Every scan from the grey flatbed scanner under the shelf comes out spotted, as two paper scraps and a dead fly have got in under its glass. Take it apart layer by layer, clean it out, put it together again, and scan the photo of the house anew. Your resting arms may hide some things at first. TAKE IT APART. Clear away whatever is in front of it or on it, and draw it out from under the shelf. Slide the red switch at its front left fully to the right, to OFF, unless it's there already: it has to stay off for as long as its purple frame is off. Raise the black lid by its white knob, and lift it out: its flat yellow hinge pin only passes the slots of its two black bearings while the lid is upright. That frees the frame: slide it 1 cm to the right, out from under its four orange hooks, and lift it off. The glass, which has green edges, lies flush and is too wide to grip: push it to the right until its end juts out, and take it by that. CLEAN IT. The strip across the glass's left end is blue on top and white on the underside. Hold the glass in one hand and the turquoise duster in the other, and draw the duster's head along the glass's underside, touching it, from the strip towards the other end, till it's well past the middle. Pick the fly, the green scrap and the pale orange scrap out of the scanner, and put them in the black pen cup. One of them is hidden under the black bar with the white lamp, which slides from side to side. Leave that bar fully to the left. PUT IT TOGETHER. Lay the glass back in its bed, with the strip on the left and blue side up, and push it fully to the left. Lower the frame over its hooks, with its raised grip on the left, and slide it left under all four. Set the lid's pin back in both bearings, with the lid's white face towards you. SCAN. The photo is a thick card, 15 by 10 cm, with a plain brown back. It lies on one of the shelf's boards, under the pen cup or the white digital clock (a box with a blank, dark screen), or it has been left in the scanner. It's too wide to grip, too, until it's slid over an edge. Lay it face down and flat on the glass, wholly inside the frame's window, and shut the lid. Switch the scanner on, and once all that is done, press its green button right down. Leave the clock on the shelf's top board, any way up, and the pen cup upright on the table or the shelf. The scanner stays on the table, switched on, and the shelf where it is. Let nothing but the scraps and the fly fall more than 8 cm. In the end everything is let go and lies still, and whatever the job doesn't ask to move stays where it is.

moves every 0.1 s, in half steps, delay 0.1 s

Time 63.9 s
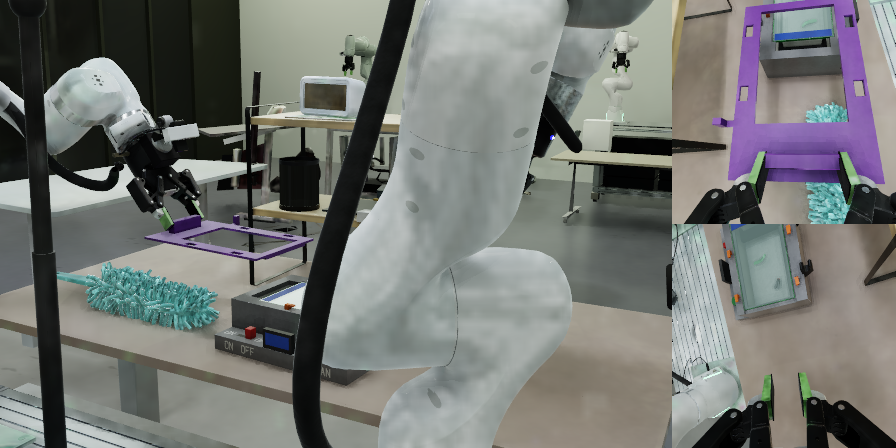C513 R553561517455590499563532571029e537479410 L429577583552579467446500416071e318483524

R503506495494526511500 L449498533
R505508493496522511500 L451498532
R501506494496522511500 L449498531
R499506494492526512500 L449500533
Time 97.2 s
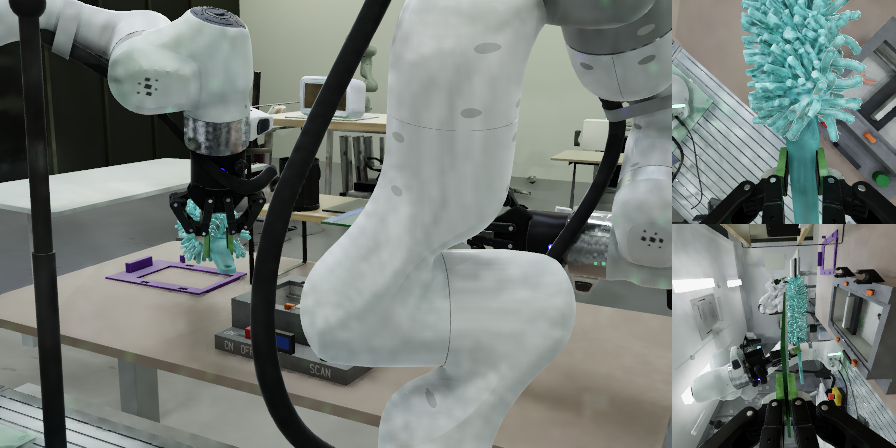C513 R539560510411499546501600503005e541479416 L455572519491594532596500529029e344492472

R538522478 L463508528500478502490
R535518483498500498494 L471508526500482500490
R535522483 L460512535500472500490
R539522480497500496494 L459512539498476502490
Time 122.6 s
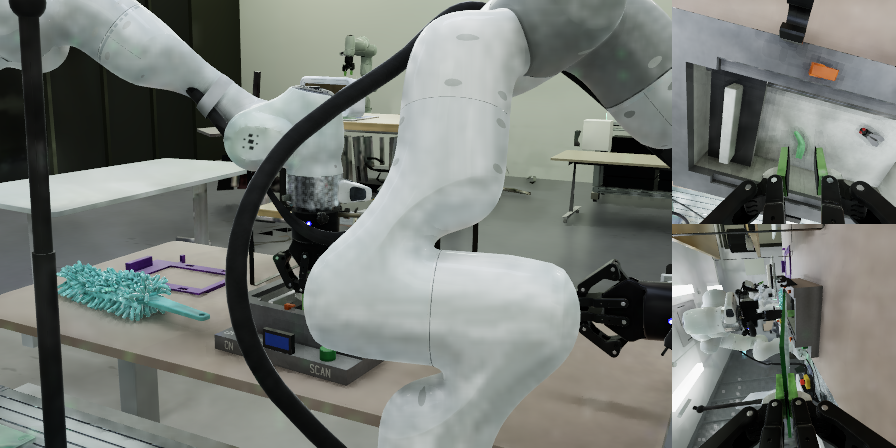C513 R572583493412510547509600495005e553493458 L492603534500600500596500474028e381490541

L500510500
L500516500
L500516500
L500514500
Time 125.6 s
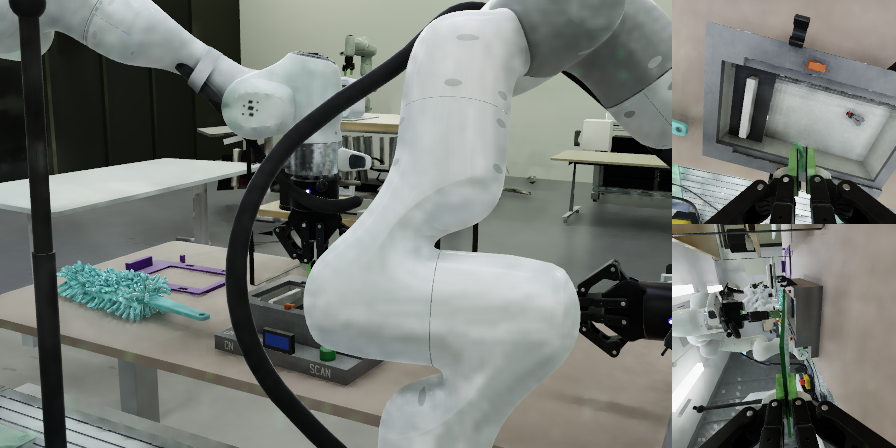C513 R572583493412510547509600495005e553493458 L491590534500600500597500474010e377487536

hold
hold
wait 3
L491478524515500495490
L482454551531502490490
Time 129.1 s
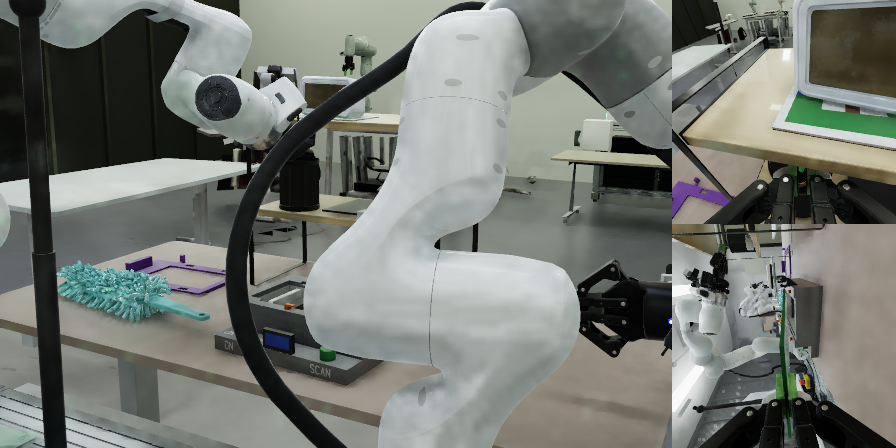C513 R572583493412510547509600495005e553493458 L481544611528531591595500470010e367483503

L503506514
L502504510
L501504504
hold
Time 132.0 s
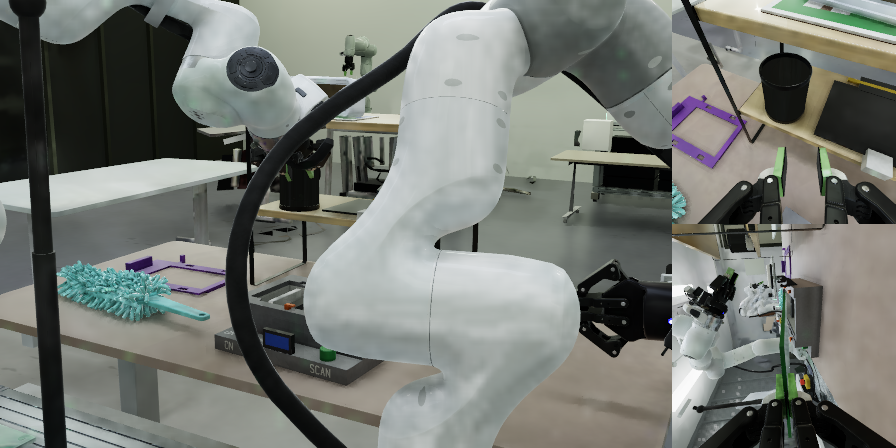C513 R572583493412510547509600495005e553493458 L485555579512558580599486495034e365482504

L526532456473482495500
L519520472481486498500
L520528465481484496500
L526538446474482495500
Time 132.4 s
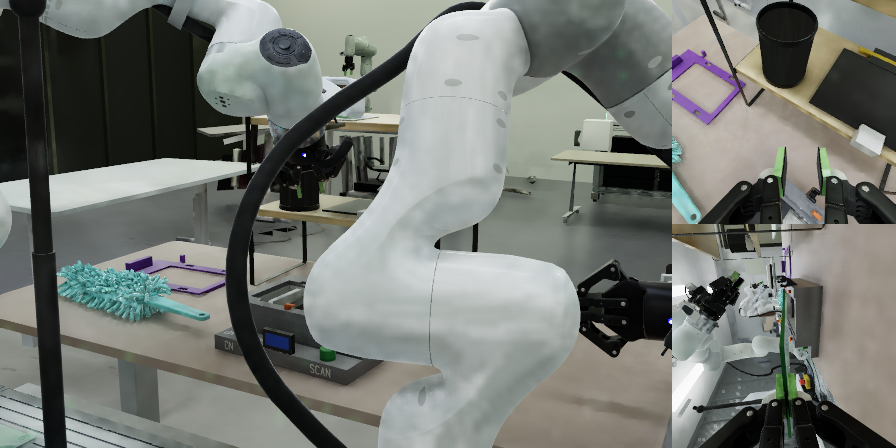C513 R572583493412510547509600495005e553493458 L489561571505571570598483510034e371483510

L533534442471480496500
L530532449468480494500
L530534449468480494500
L530536445468480494500
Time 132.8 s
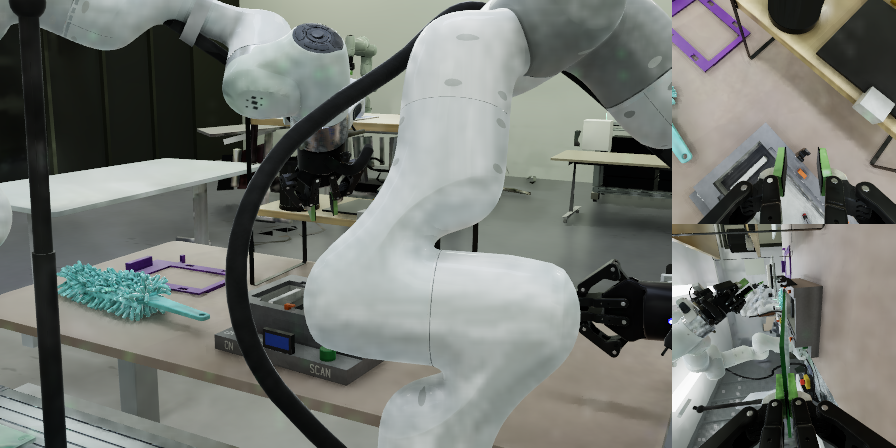C513 R572583493412510547509600495005e553493458 L496569559500585553594483528034e380488501

L530534447469480496500
L532534447469480496500
L532534445468480494500
L532534447470480494500
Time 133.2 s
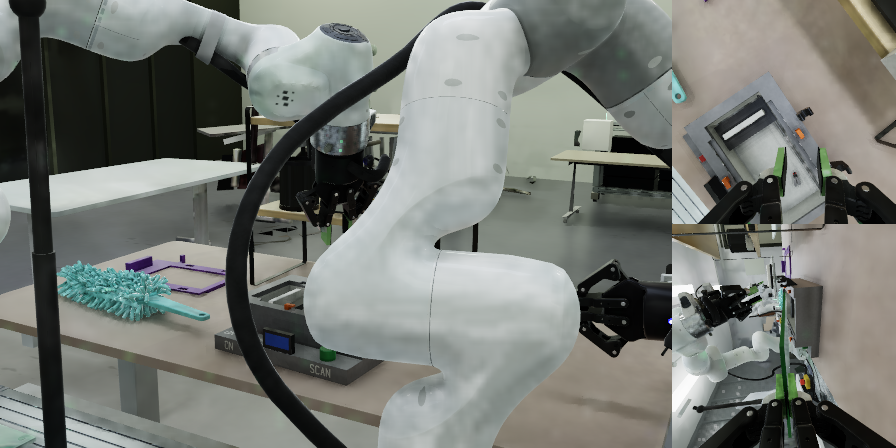C513 R572583493412510547509600495005e553493458 L502577548497595532588487546034e388493499

L530534445470480494500
L532532447470480494500
L529530453473482495500
L520518467481488496500
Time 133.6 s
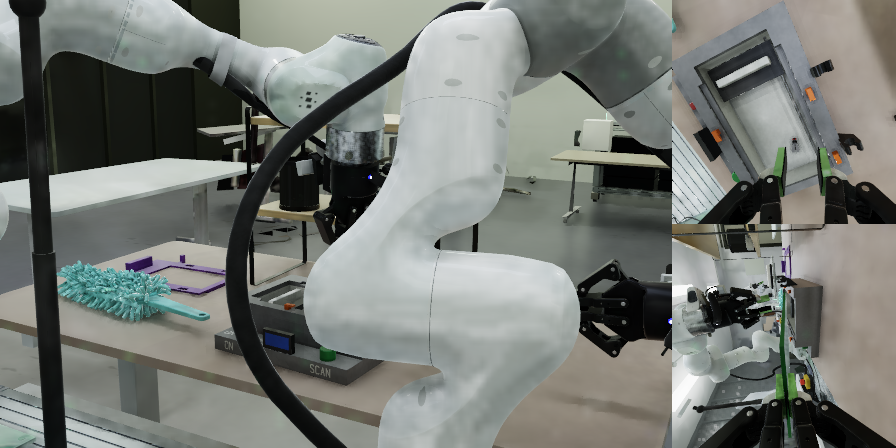C513 R572583493412510547509600495005e553493458 L507584538498599511579495560034e393497499

L512520477489494498500
L509522484491496498500
L510526488493496497500
L509520492493496497500
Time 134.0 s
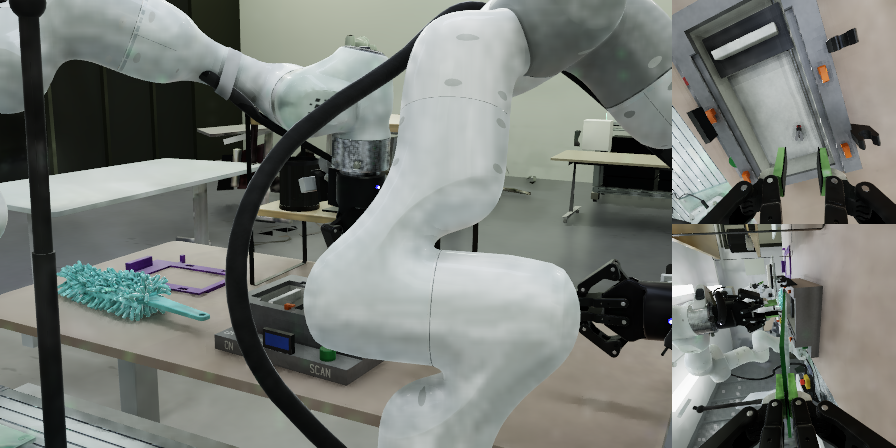C513 R572583493412510547509600495005e553493458 L509589534499600505577498564034e396499499

L506514489
L507512493496498499500
L507512493
L507512493496498499500
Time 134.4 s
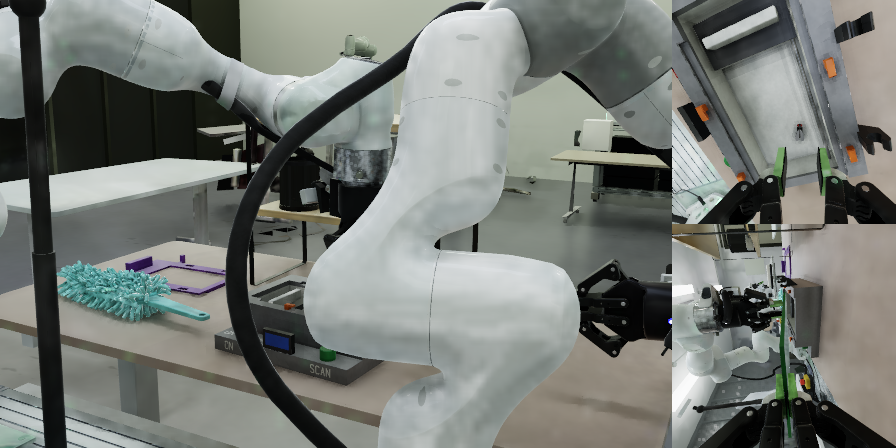C513 R572583493412510547509600495005e553493458 L510592533499600502576499565034e397500498

L507510493496498499500
L505508495
L504502497
L504498497
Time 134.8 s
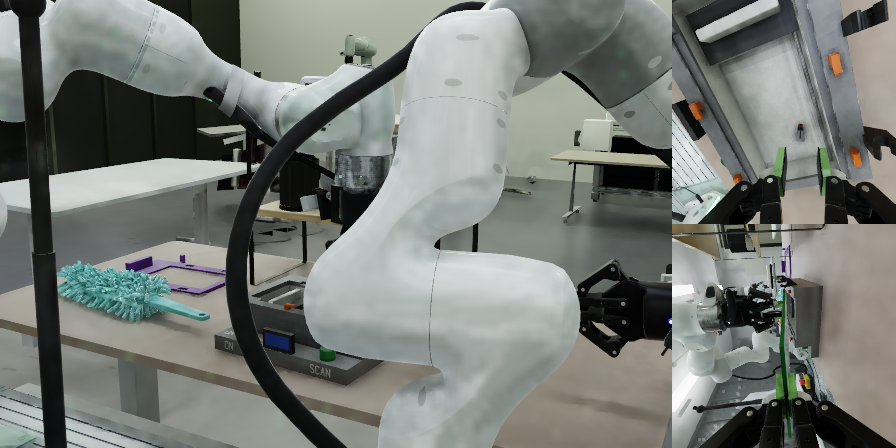C513 R572583493412510547509600495005e553493458 L510594532499600501575500566034e398501498

L502498498
L502498498
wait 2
L500504502498510498495
L497512505498520498495
L497526505500512500500
L498536500
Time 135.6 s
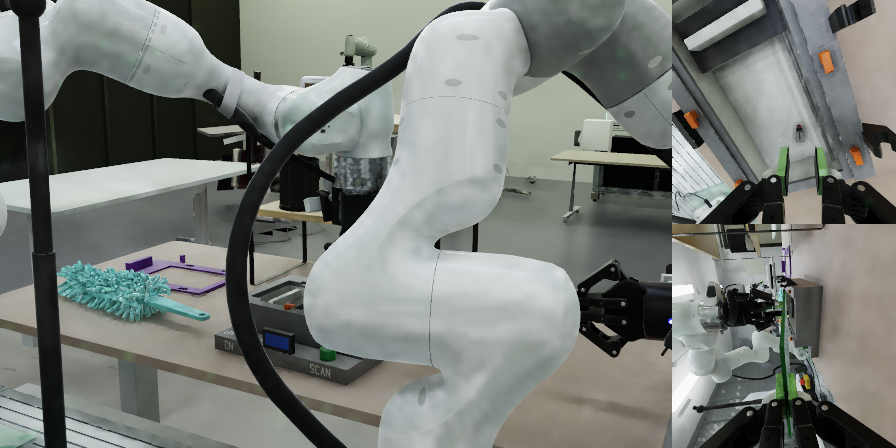C513 R572583493412510547509600495005e553493458 L510596533500600500581500559029e398501498

L503538495
L502532500
L500522500
L500512500
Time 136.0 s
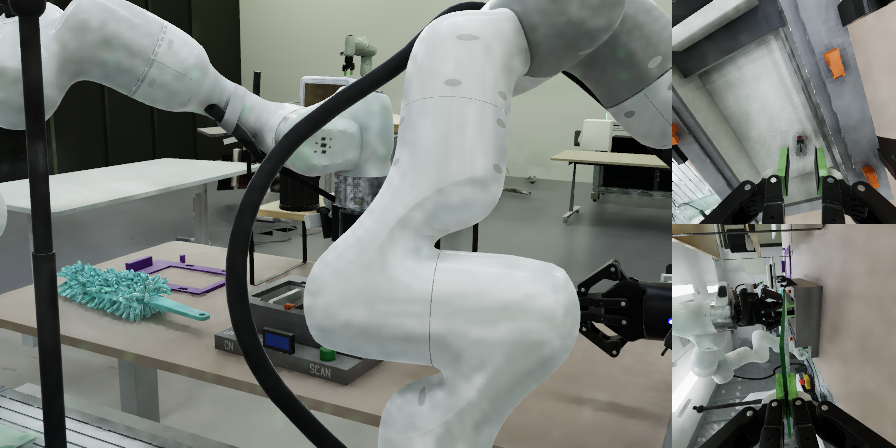C513 R572583493412510547509600495005e553493458 L510602532499600500580500560029e400503497

L500512500
L502514502
L500518502
L502518500
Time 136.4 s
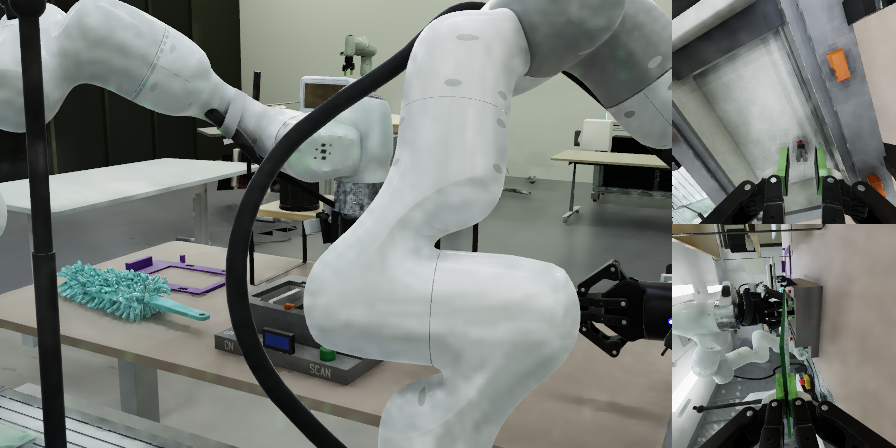C513 R572583493412510547509600495005e553493458 L510605532499600500580500559029e400504497

L502516500
L502512502
L501506504
hold
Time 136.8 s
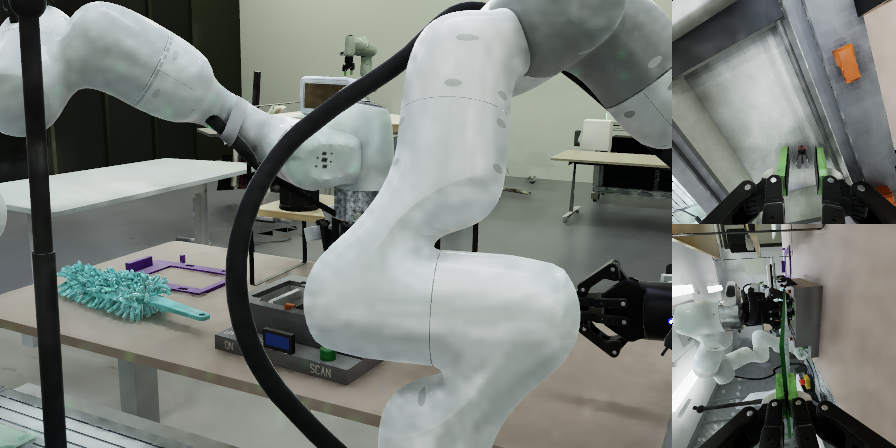C513 R572583493412510547509600495005e553493458 L510607532499600500580500559029e401504496

hold
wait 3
L500502502500500498471
L500502502500500498471
L500502498500500500474
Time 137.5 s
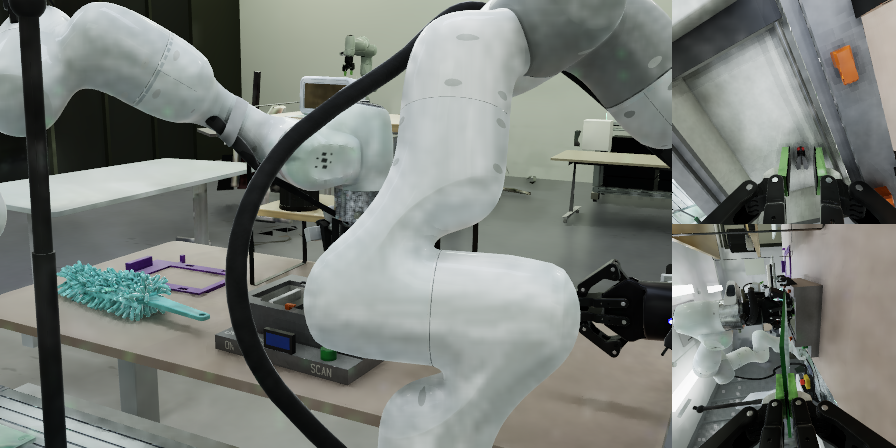C513 R572583493412510547509600495005e553493458 L511607533501600500580499560016e401504496

L497500495498500502484
L499500494498500502487
L500500500500500500487
L502500500500500500487
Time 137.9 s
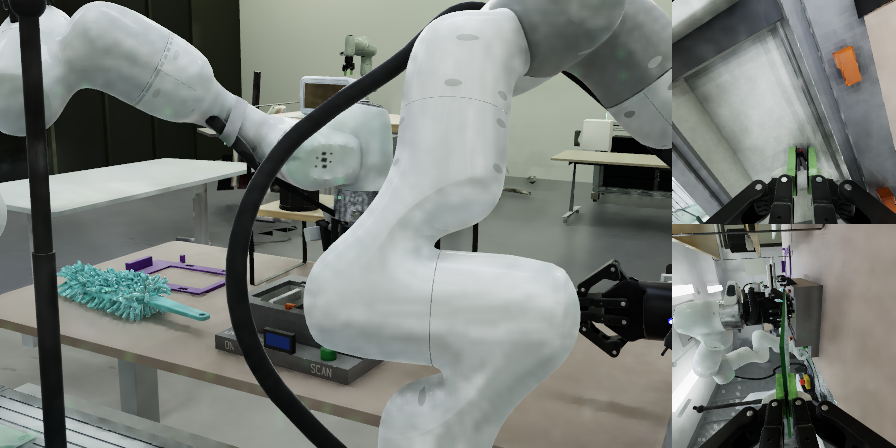C513 R572583493412510547509600495005e553493458 L510607532500600500580500559013e401504497

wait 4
L498466500
L498430502
L496404501
L494410501
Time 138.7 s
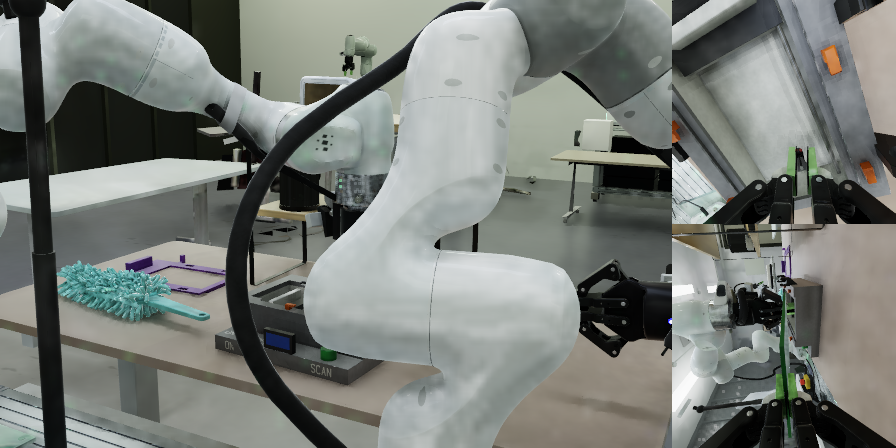C513 R572583493412510547509600495005e553493458 L511595532500600499580500559013e399502497

L496456501
L498490500
L498506500
hold
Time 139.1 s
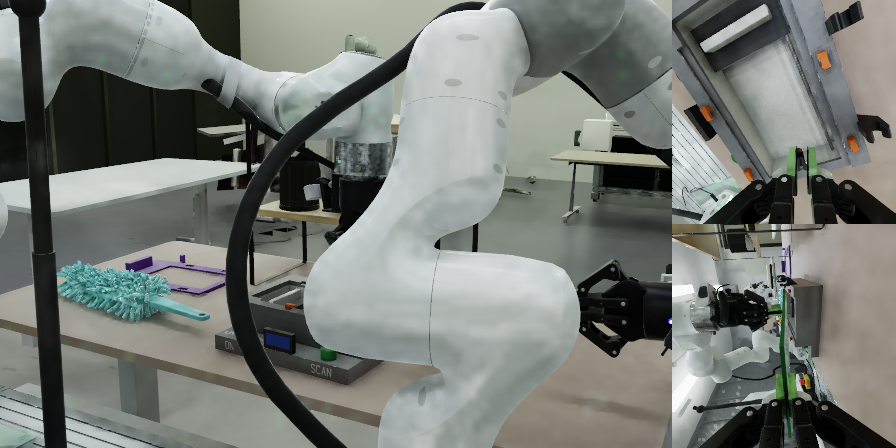C513 R572583493412510547509600495005e553493458 L510590532499600500580501559013e397500498

hold
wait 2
L480482522513510503490
L462464542526520507490
L451452549531522510490
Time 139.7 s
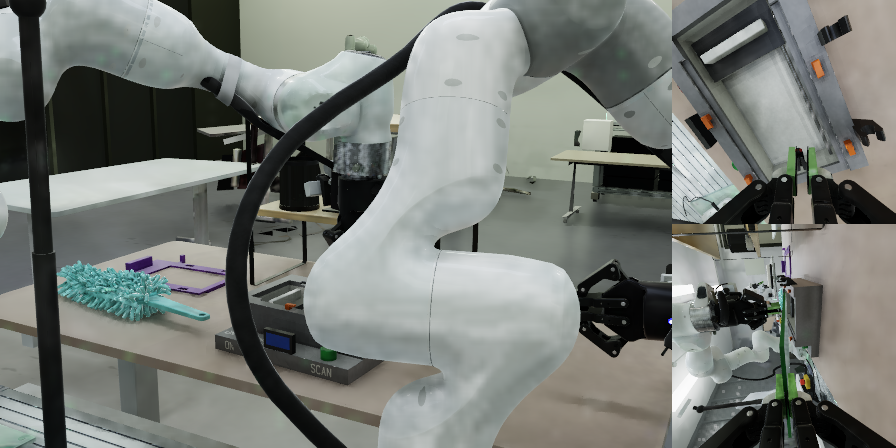C513 R572583493412510547509600495005e553493458 L507586537497600509585497553013e395499497

L452456546529522511490
L453460550529522511490
L455458548528522509490
L453458548528522509490
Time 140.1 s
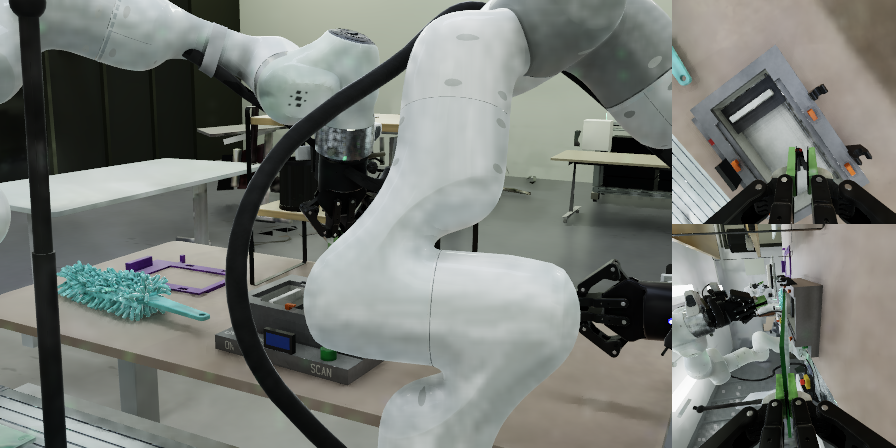C513 R572583493412510547509600495005e553493458 L498577547493595531593494538013e387494494

L453458550529522511490
L455458548531522510490
L457456548530524508490
L457458550530524508490
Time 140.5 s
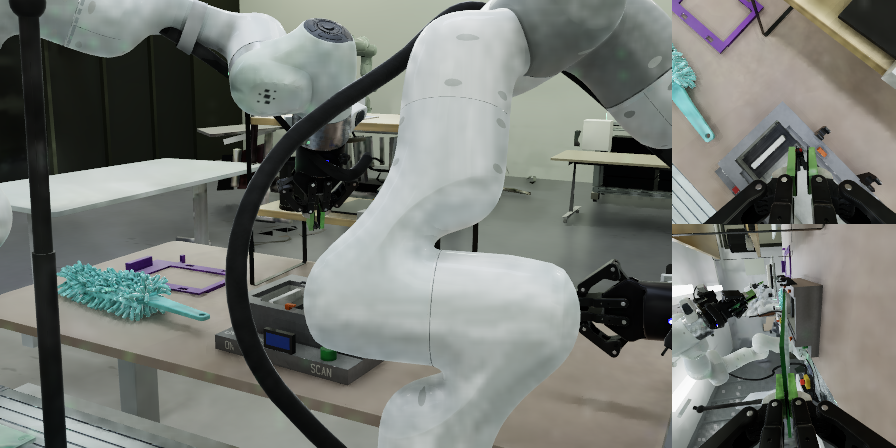C513 R572583493412510547509600495005e553493458 L489568557494585552598495520013e378490492

L458458553528522507490
L464458556530522506490
L468458555531522504490
L475458560533520501490
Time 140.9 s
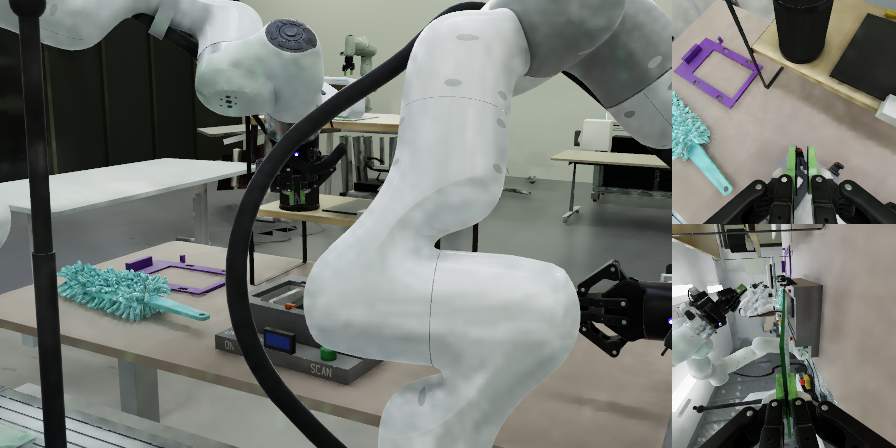C513 R572583493412510547509600495005e553493458 L481559569500572570600497503013e369488488

L478456562533522500490
L483458565533522500490
L485458566532522498490
L491460565532522496490
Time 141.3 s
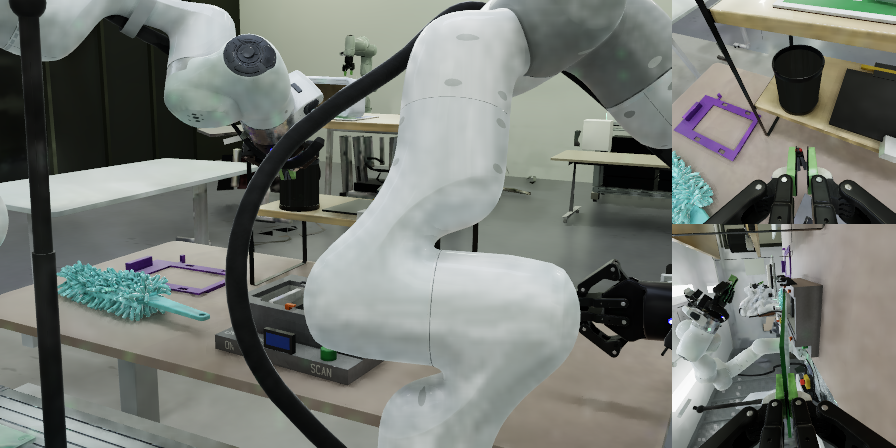C513 R572583493412510547509600495005e553493458 L478550582512554584599498487013e365491479

L493458567533522493490
L496466570529518494490
L500472569526514497490
L504482552516510499490
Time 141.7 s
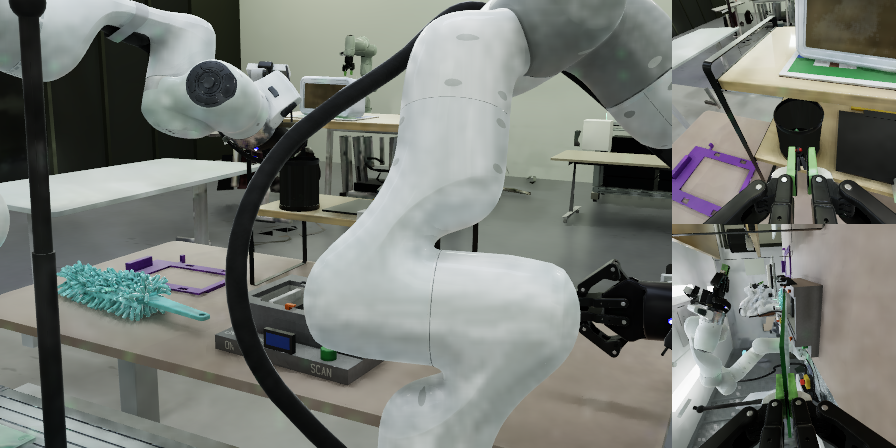C513 R572583493412510547509600495005e553493458 L477543596525535590596499473013e369497472

L510496547508506498490
L513504542
L515504544504500499490
L513502526
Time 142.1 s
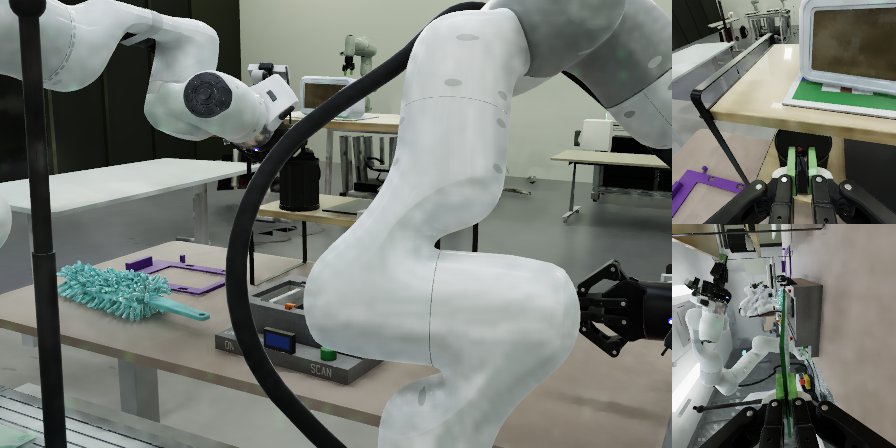C513 R572583493412510547509600495005e553493458 L479543606528532591596500471013e377500473

L509502516
L507500517
L507502525
L508504521
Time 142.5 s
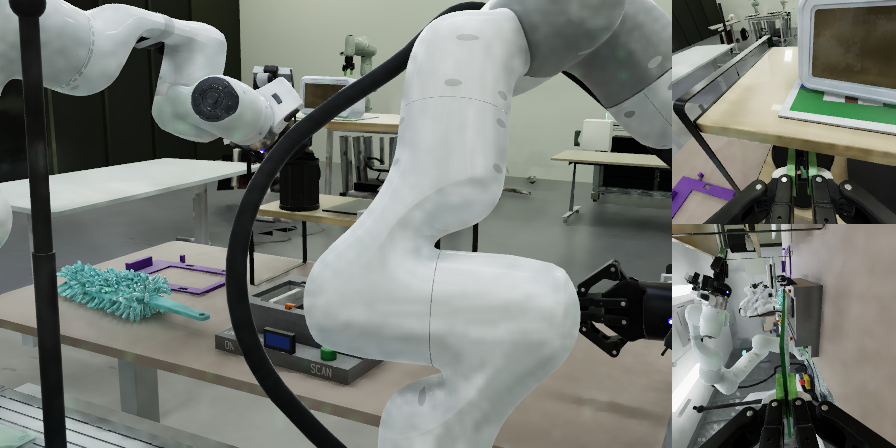C513 R572583493412510547509600495005e553493458 L480544609528531591596500471013e382501475

L509502514
L507500513
L507500515
L505502515
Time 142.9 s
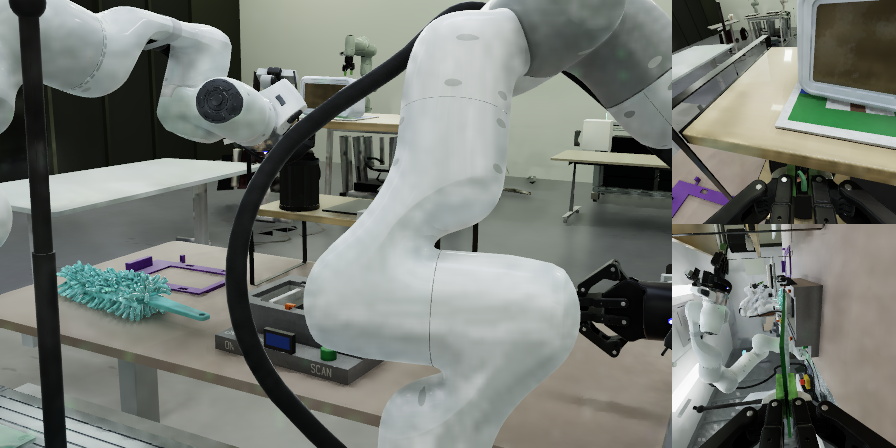C513 R572583493412510547509600495005e553493458 L481545612528531591596500471013e385502477

L506500509
L503498504
hold
hold
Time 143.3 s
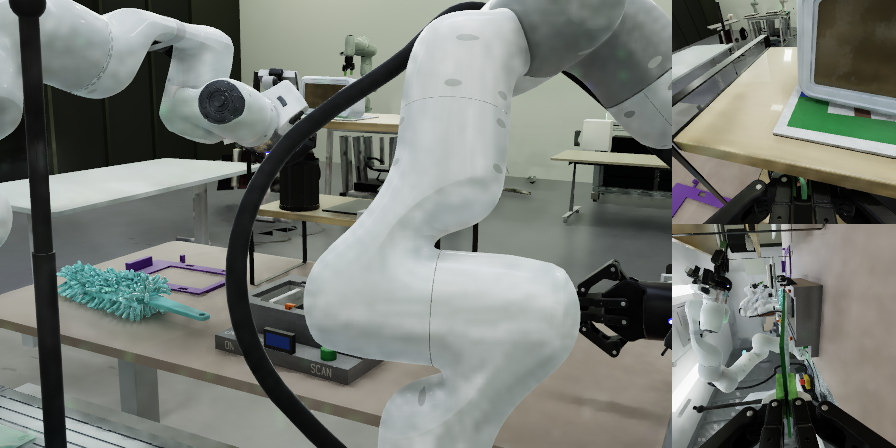C513 R572583493412510547509600495005e553493458 L481545613528531591596500471013e386502477

hold
L500498500502500500537
L500498502500500500537
L500498502500500500537
L500500502500502500527
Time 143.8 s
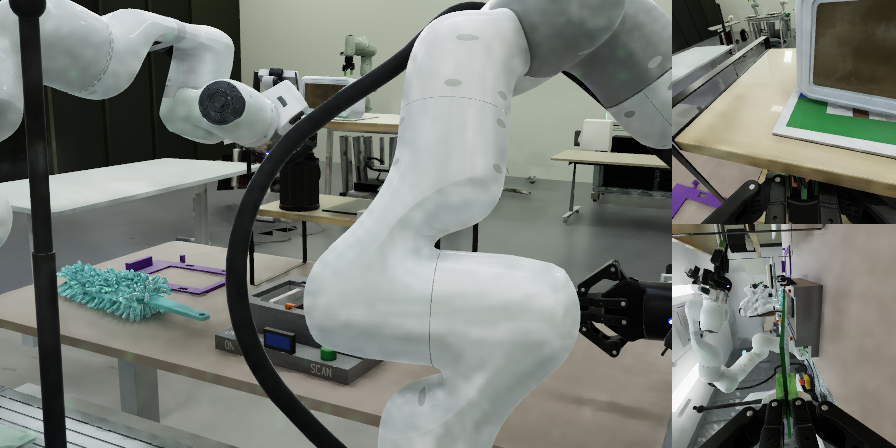C513 R572583493412510547509600495005e553493458 L481545613528531591596500471032e386503477

L502500500500502500518
L500500500500500500508
hold
hold
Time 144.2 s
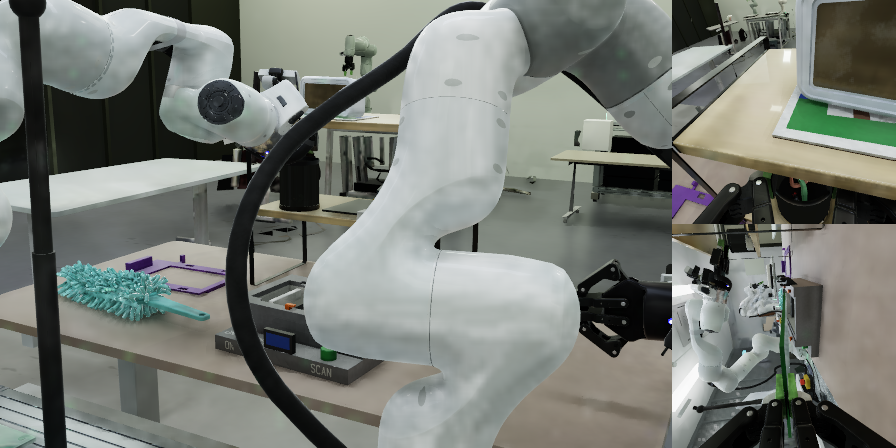C513 R572583493412510547509600495005e553493458 L481545613528531591596500471050e386502477

hold
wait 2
L490498471
L482494442
L474490424
